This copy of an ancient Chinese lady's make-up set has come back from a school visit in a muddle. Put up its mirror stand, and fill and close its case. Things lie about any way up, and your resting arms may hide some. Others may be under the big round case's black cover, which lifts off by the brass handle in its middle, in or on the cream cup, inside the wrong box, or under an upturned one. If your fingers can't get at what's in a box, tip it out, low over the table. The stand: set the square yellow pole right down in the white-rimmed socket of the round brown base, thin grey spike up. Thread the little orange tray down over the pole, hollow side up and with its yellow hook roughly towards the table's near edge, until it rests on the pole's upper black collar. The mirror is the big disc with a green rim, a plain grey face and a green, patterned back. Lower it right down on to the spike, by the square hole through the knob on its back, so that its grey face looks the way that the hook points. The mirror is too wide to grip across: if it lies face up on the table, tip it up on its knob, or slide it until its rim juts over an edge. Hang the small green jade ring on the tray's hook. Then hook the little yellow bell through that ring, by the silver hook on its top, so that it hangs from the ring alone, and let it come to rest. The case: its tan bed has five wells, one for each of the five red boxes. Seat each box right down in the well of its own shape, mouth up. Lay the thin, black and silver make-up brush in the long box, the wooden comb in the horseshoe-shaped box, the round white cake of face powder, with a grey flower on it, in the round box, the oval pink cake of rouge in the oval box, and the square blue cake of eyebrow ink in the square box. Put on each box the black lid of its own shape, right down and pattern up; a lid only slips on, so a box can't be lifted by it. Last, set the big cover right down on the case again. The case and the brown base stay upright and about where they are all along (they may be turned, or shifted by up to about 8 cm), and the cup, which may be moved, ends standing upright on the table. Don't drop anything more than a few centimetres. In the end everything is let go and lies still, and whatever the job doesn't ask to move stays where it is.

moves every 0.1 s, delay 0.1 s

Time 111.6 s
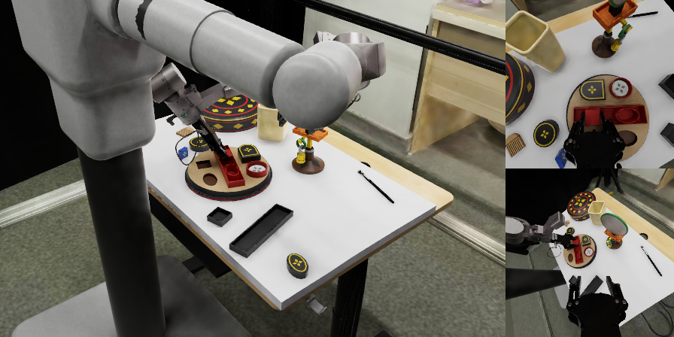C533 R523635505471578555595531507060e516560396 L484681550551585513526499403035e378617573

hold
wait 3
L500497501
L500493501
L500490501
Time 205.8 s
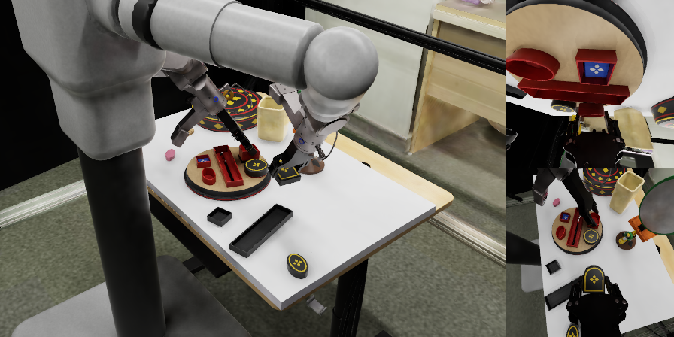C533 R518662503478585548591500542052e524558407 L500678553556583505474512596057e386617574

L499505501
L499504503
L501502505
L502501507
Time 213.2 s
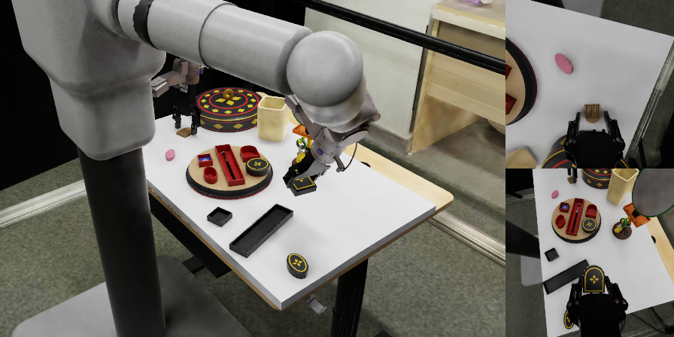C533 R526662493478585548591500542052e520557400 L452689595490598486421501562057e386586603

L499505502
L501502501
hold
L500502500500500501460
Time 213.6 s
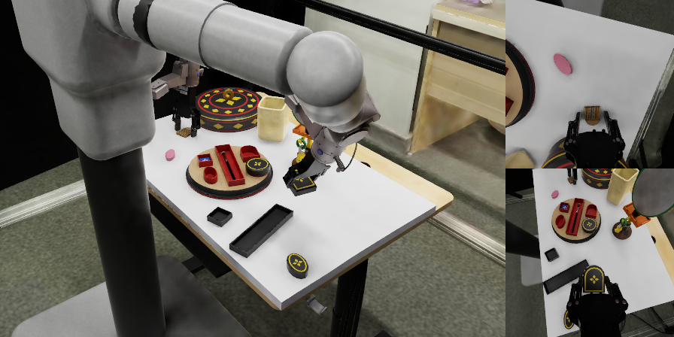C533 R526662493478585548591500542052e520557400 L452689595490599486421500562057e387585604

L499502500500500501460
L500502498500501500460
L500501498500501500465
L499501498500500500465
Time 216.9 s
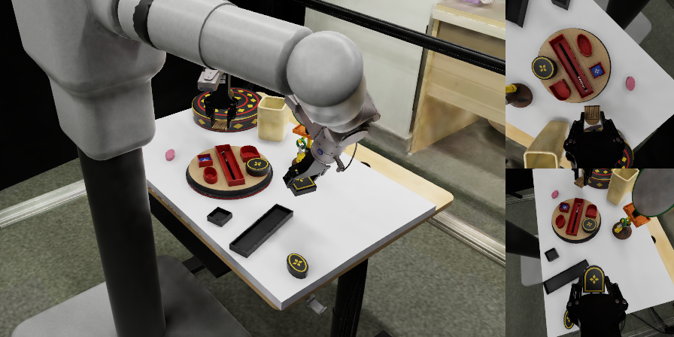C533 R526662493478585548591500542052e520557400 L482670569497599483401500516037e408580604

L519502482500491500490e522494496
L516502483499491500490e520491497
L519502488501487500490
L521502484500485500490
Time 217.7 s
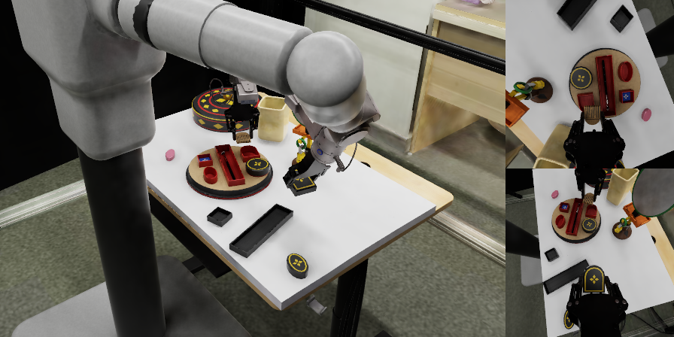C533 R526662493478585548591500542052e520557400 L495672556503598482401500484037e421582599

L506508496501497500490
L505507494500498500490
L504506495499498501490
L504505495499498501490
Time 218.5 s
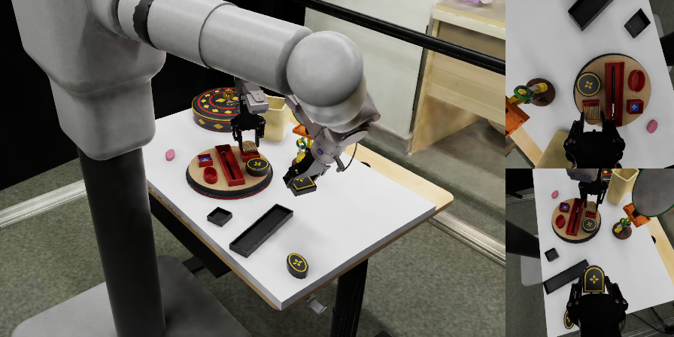C533 R526662493478585548591500542052e520557400 L499677553503598483403499478037e425583596

hold
hold
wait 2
L500502500500499500490
L499504501
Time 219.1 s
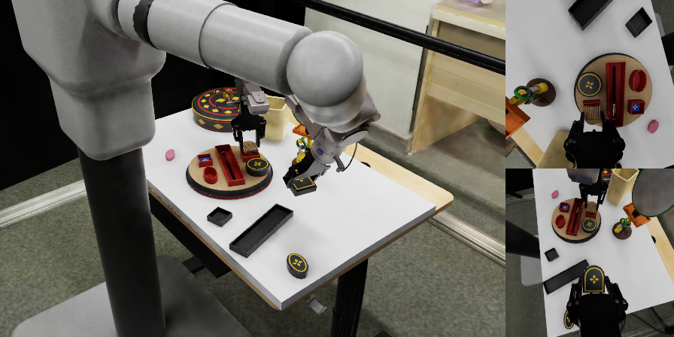C533 R526662493478585548591500542052e520557400 L499677554504598483403500477037e426582596

L498506501
L498507500
L499505500
L499502499
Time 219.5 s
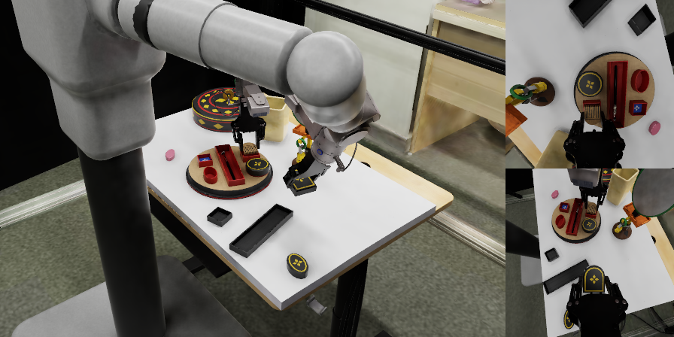C533 R526662493478585548591500542052e520557400 L499678554504598483403500476037e426583596

L500501499499500500514
L499501499499500500507
hold
hold
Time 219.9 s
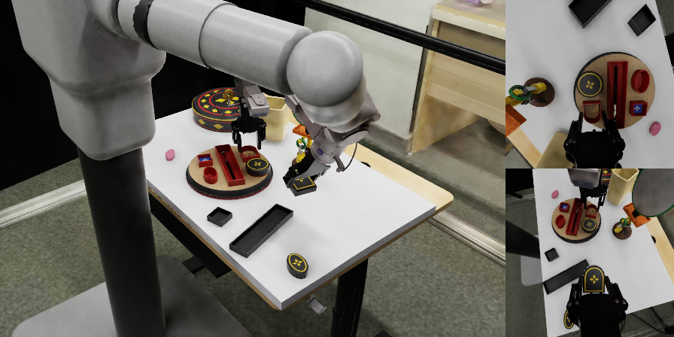C533 R526662493478585548591500542052e520557400 L499679554504598483403499476044e426583596

hold
hold
L500491499
L500482499
L502486501
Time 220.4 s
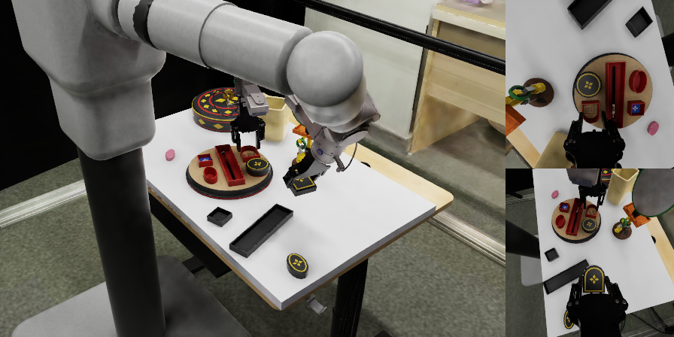C533 R526662493478585548591500542052e520557400 L498676553503598482403499476044e426583596

L502494502
hold
hold
R493502513499501499490 L485497503500501500500
R487503526499502498490 L470495505499503500500
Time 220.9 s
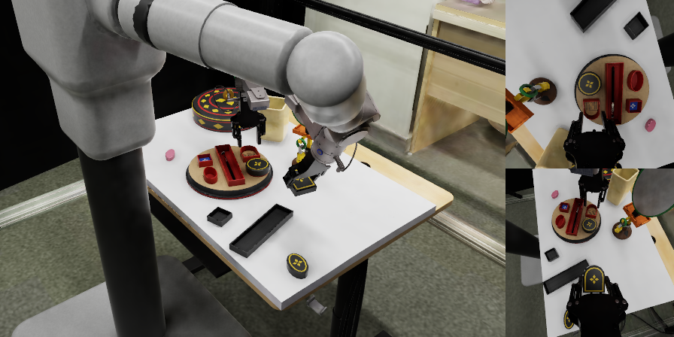C533 R527663495480585548592500540052e521557402 L497674554504598482403499477044e423581598

R482502526500501499490 L472496506499503500500
R482503525500501499490 L472497506499504500500
R482504529499502498490 L468496506498504499500
R481503528 L469497506498503500500
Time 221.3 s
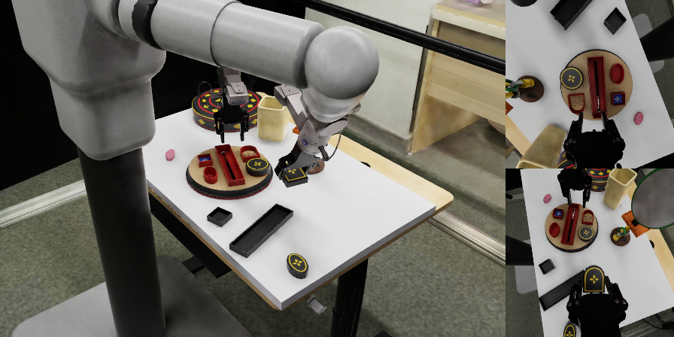C533 R521664507484586548593497536052e526559410 L484672556503598479402499482044e413579603

R480503528499501499490e510513521 L468499505499504500500
R481504530499503498490e509516524 L465500505499504500500
R479503529 L468500505498503500500
R480504528500501499490 L471501504498504500500
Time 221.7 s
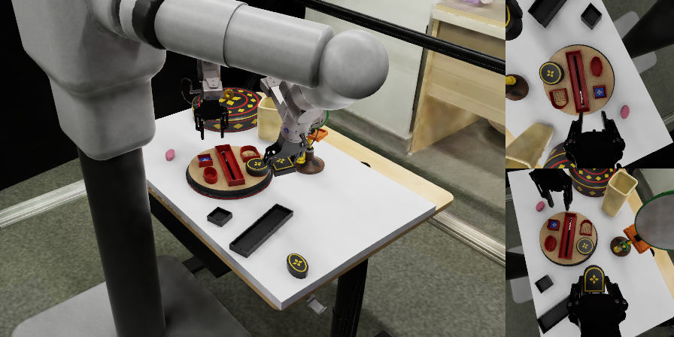C533 R514665518487587547594495534052e530563420 L471671558502597477401499487044e401576607

R483504530499502497490 L470503504498504500500
R481504527499501499490 L473504503498503500500
R482504528499502499490 L475504503499503500500
R484505530499503498490 L476505503498504500500
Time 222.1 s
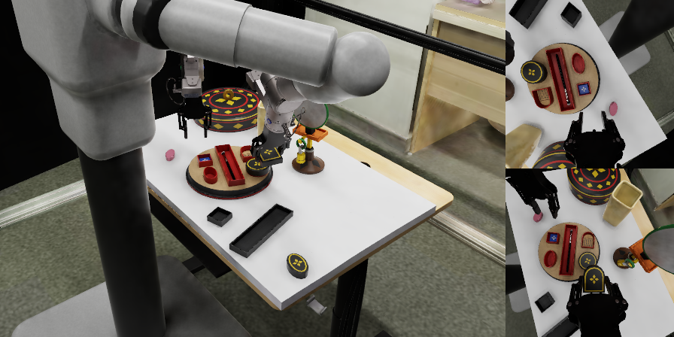C533 R509666530493588546595492529052e533568431 L461672560502597475400500492044e392574608

R483503527e499520524 L480505502498504501500
R484503525500501499490e497521523 L481506504498504501500
R484505528499503498490 L480507503498505500500
R482505528499502498490 L480508503498504500500
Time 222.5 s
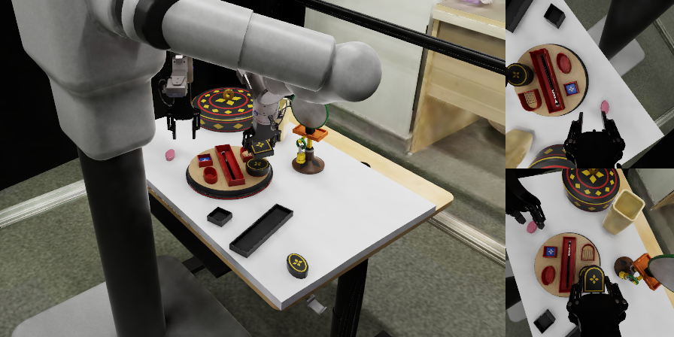C533 R504668541497589545596490526052e533575442 L453675561500596472400499499044e386572608

R484504525 L482507501497505500500
R491503513 L489504501499503500500
R493503511500501500490 L491505503499502501500
R494504512500502499490 L491504501498504500500
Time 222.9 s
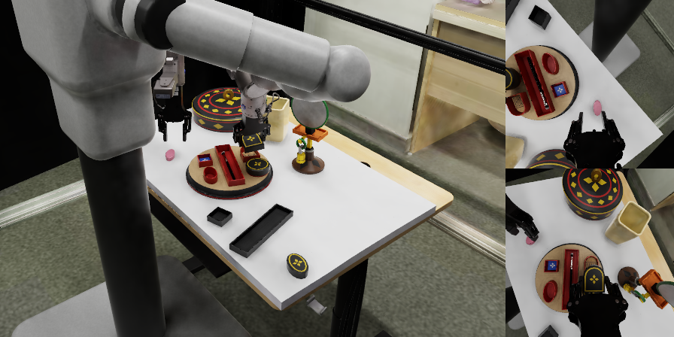C533 R500669548499589545596488525052e531579451 L448676561498595469400500505044e382572608

R493502510 L492504503499503500500
R495506505 L495503502499502500500
R498509503e495511503 L496503501
R497509503499501500490e495511503 L496503502500501501500
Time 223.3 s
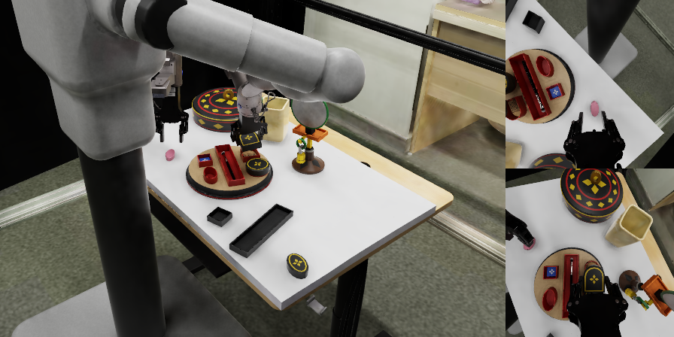C533 R498671552500589546596487525052e530582454 L446677562497594467400500508044e381571608

R497509502 L496502501499502501500
R497507503 L497502501
R498507502 L498502501
R497508501 L498502501500501500500
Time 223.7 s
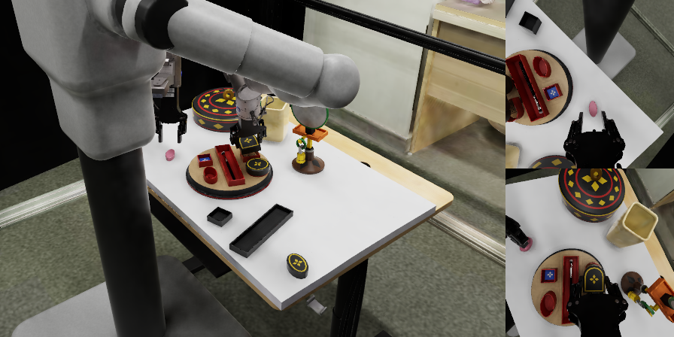C533 R497673553500589545596488524052e529584456 L445677562496594466400499510044e381571608

R498506500 L498502501
R499504500 L498501501
R499502500
hold
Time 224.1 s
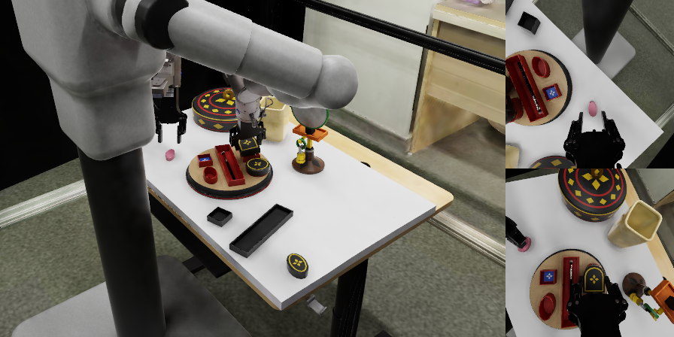C533 R497675553500589545596488524052e528585456 L445678562496594466401500510044e381571608

R499501499
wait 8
R499503500
R499505500
R500507500
R500507500501500499490
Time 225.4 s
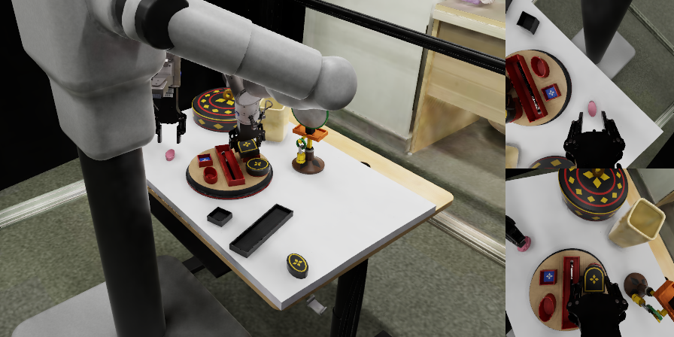C533 R497676553500589545596488524052e528586456 L445678562496594466401500511044e381571608

R501505502
R502503504
R505500507
R505499508
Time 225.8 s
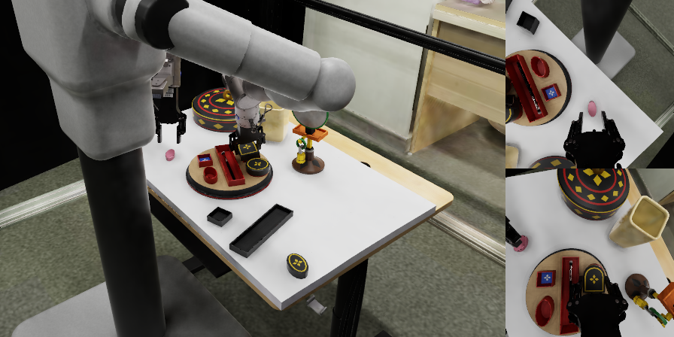C533 R497678554500589545596487524052e527586457 L445678562496594466401500511044e381571608

R504499506
R503499503
R503500502
R502501502
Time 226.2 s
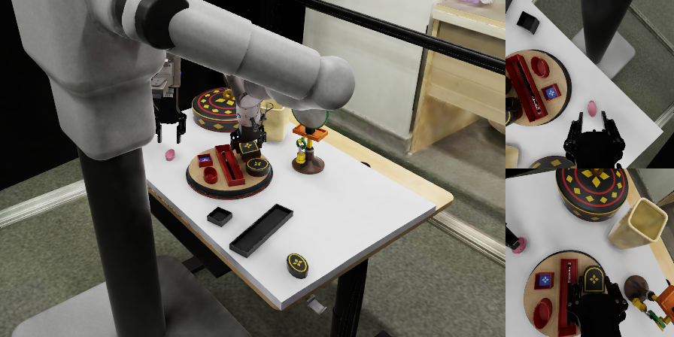C533 R498678555500589545596488524052e527586459 L445678562496594466401500511044e381571608

R503502502497501502490
R503503502494501504490
R503504502493500505490
R503505502492500505490
R503506500494501503490
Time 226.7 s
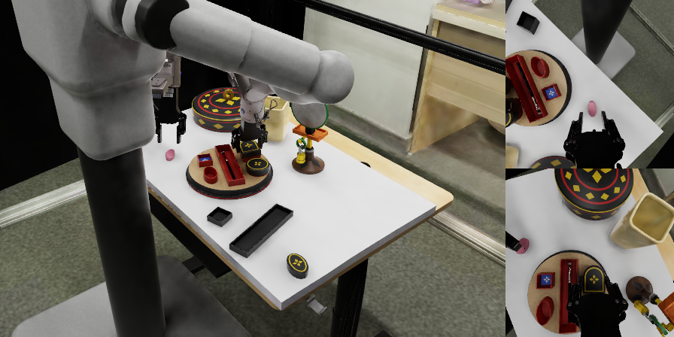C533 R498679555493593537597497525053e527585462 L445678562496594466401500511044e381571608

R503507500497501501490
R503506499
R503505498
R501502499
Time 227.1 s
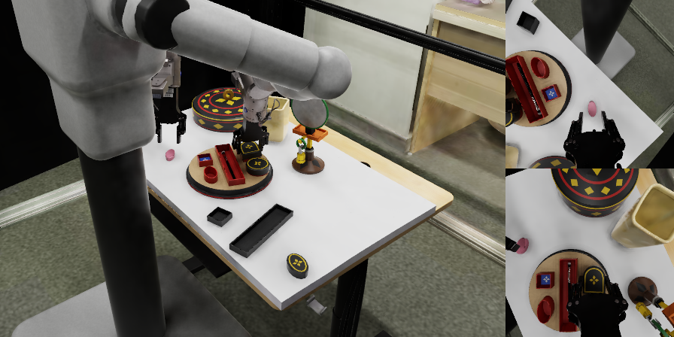C533 R498680555492593535597499524052e527584464 L445678562496594466401500511044e381571608

hold
hold
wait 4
R501500500500500500514
R501500500500500500507
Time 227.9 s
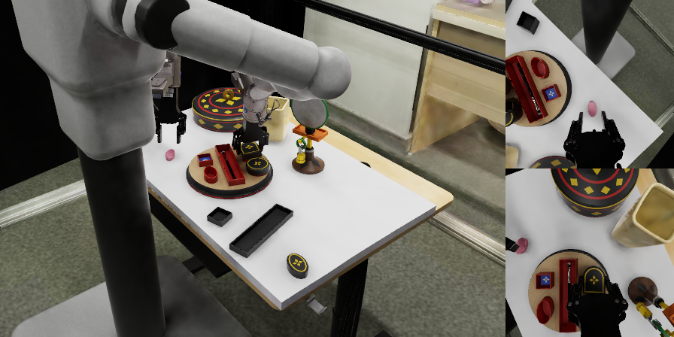C533 R498680555493594535597499524053e527584464 L445678562496594466401500511044e381571608

R501500500500500500505
hold
hold
hold
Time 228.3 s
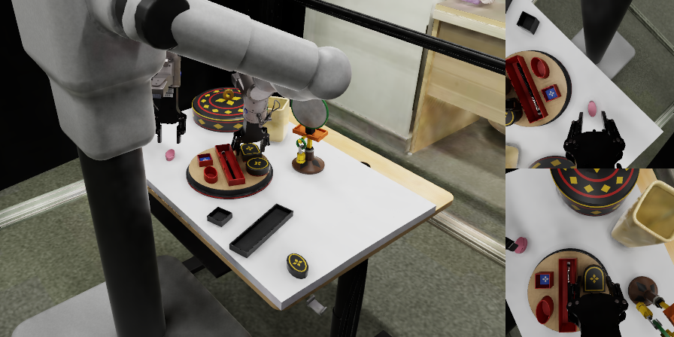C533 R498681555493594534597499524059e527584464 L445678562496594466401500511044e381571608

R500490501
R500481501
R500484502
R501493502
hold
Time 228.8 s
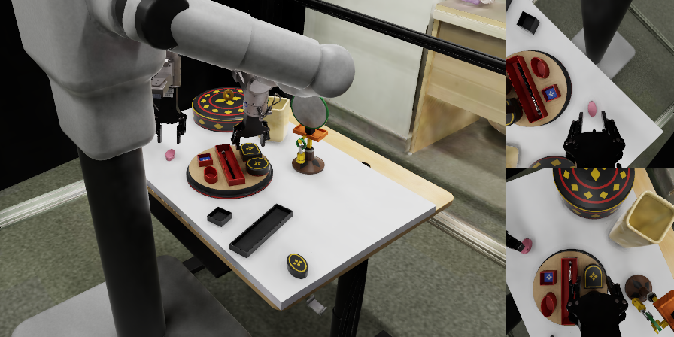C533 R499676555493594534597499524059e528583463 L445678562496594466401500511044e382572608

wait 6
L500508499500503500500
L500515499500506500500
L500516498500505500500
L501511499500503500500
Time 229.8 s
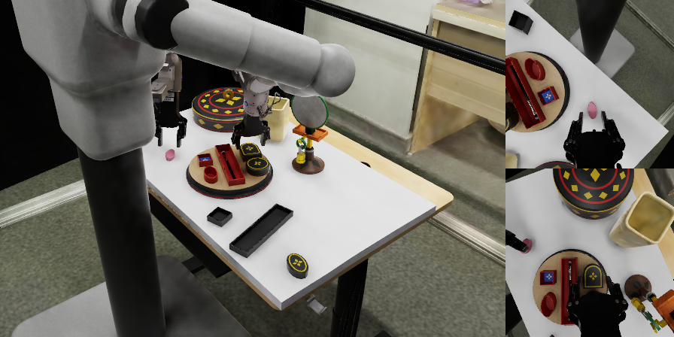C533 R499676555493594535597499524059e528583463 L445682562495594467401500516044e384573608

L500509499
L501508499
L500508499
L500507499
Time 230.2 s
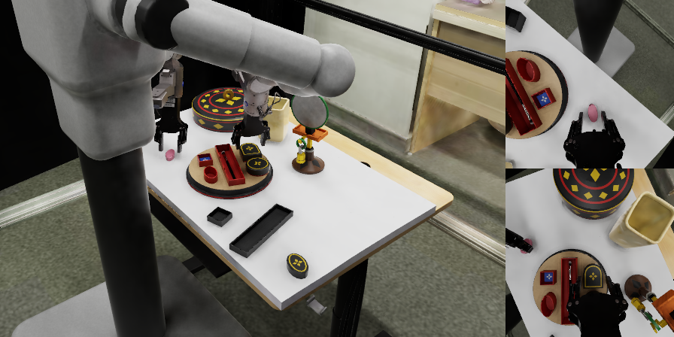C533 R499676555493594535597499524059e528583463 L445685562494594467402500517044e385575607

L500507499
L500507499
L500505499
L500502499
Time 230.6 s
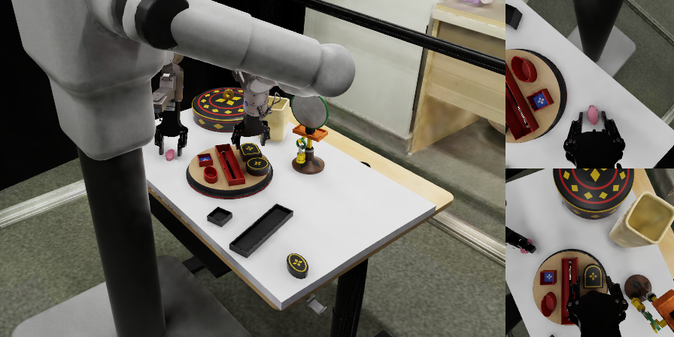C533 R499676555493594535597499524059e528583463 L445688562494594467402500517044e386576607

hold
L501500499500501500460
L501500499500501500460
L500500500500500500470
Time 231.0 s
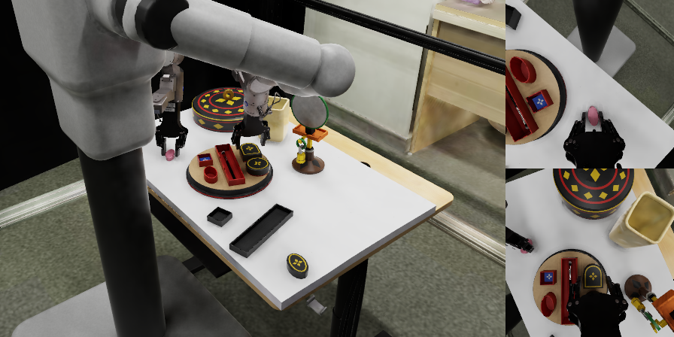C533 R499676555493594535597499524059e528583463 L445688561494594467402500518025e387576607

L500500501500500500477
L500500501500500500477
L500500501500500500477
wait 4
R503499486501499501500 L501490500
R507497472503499501500 L501481499
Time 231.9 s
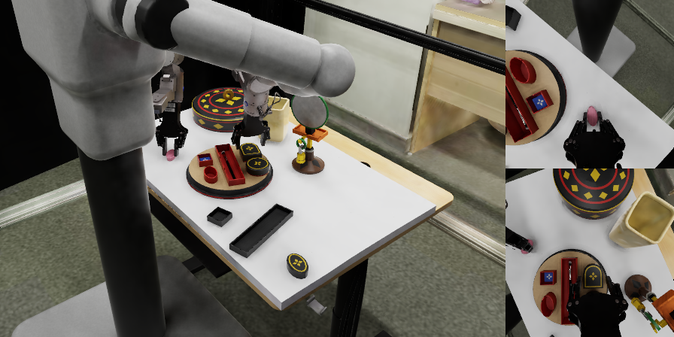C533 R498675554491593535597499525059e529582460 L444687562493594466402499518025e386575607

R510498469503500501500 L504479499
R508498468503499501500 L508480494500497500490
R509498466504499501500 L512479490500495500490
R510498463503500501500 L514478487500496499490
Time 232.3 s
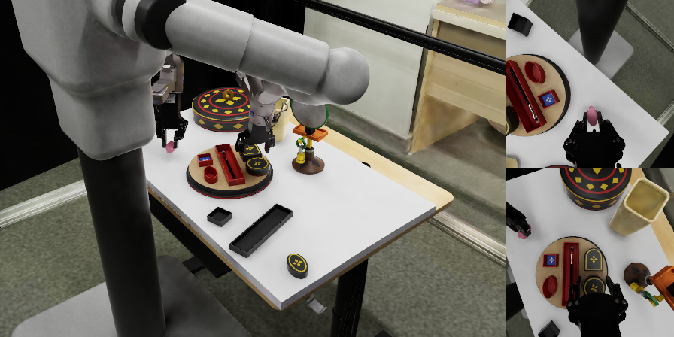C533 R502674541490591541596499526059e531579447 L446679559494594466401499514025e385573608

R506499477 L509486492
R505499478502499501500e498498472 L511489489500497499490
R507498471504498502500e496495462 L514487485500495500490
R510501461503500502500 L518484481500495499490
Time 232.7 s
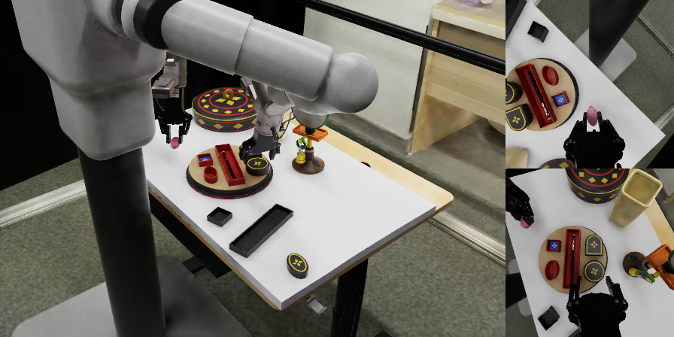C533 R505673530487589544596500528059e531576434 L451674555496594466400499508025e386573608

R505501476 L512490488500497499490
R504501477502500501500 L512493487499497500490
R506499471504499501500 L516494483500494500490
R511502461503500501500 L519493479500494499490
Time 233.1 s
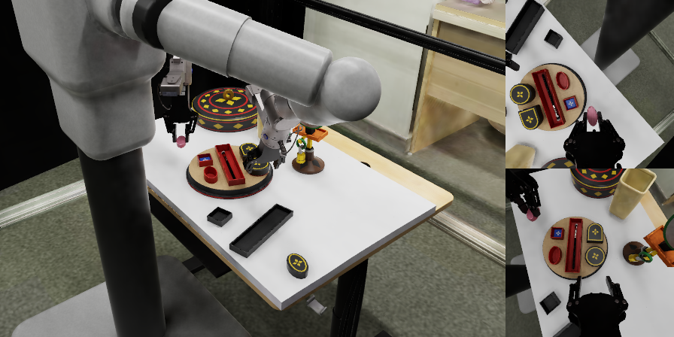C533 R507673519486587548596500529059e529572421 L457671550499594466400499500025e390574608

R506501476 L510495485499497500490
R506501477501500501500 L511498486499497500490e508511497
R506499472503499502500 L515500483500494500490e511515495
R511502463503500501500 L517500478500493500490
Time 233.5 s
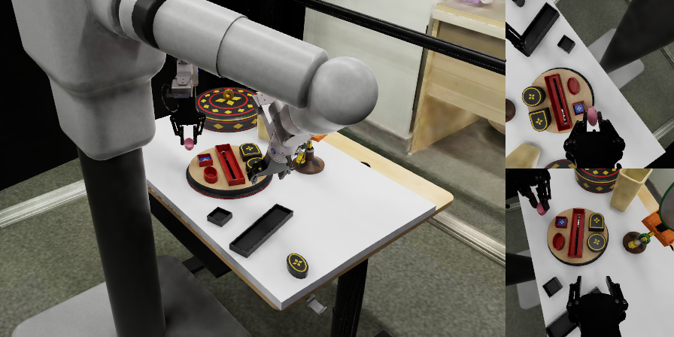C533 R510673508483584551595501530059e525568411 L462670544502594466400499493025e395577607

R508502476 L510500485499496500490
R507502475502500501500 L509500488499498500490
R507501470503499501500 L511502488500496500490
R511505460502501501500 L514501484500495499490
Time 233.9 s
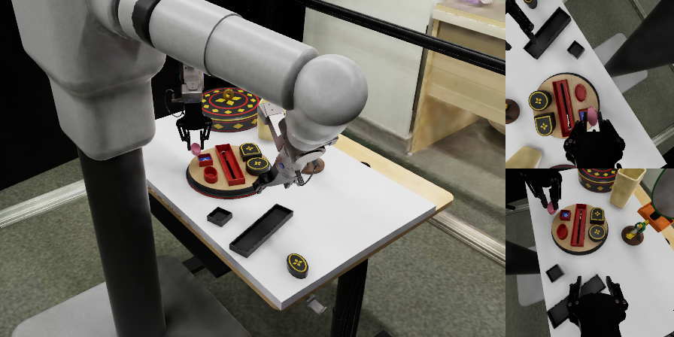C533 R513672497482582555595500532059e520564402 L467670538504594466401499487025e399581605

R506503475 L508501489
R507505474501500501500 L507501491499498500490
R507503470503499502500 L509501490500496500490
R511507462502500501500 L510501488500496500490
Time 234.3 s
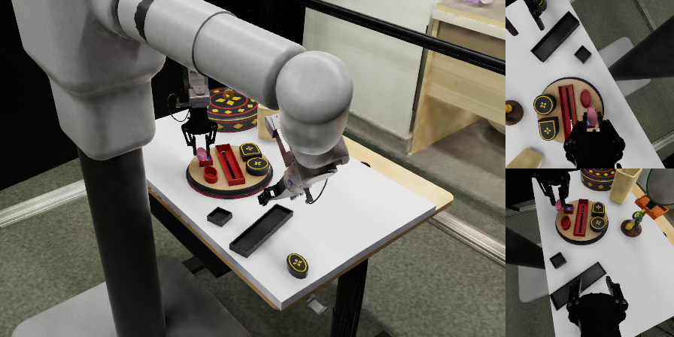C533 R515673487479578559595501533059e515561396 L470671535506594467402500482025e403585603

R510507462502500501500 L511510484499496500490
R509507461502500501500 L515520483499495500490
R507506472 L509516486499496501490
R506506475501500501500 L503506493
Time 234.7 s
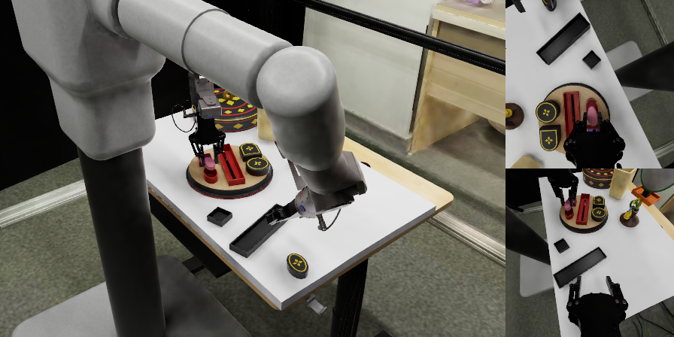C533 R519674474479576561594500533059e511559392 L475676529508594466403500476025e407589600

R505505474503499501500
R507508470501500501500
R505507474501500501500
R503505484
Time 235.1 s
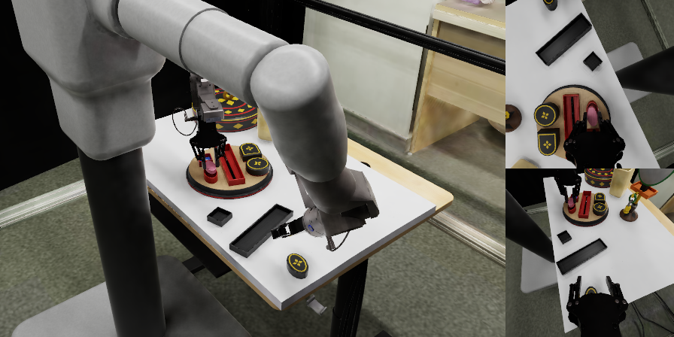C533 R521675465477573565594500534059e510558391 L475676529508594466403500476025e408590599

R502505486
R502503487501499501500
R502503488
R502504489
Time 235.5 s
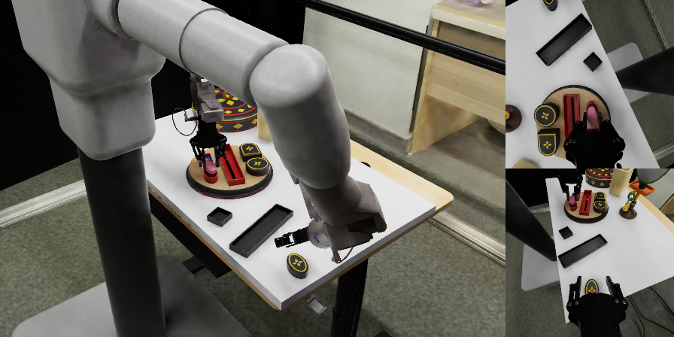C533 R522676460476572565594500535059e510558391 L475676528508594466403499476025e408590599

R501503492
R501504491500500501500
R500503494
R500503493
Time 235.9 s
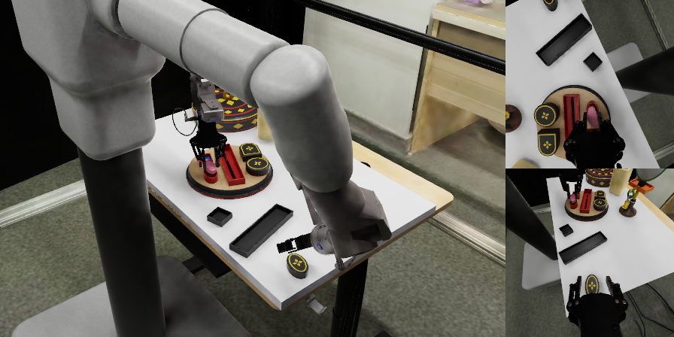C533 R523677458475571565594501535059e510559391 L475676528508594466403499476025e408590599

R500502493501500500500
R500503492
R500503495
R500502498
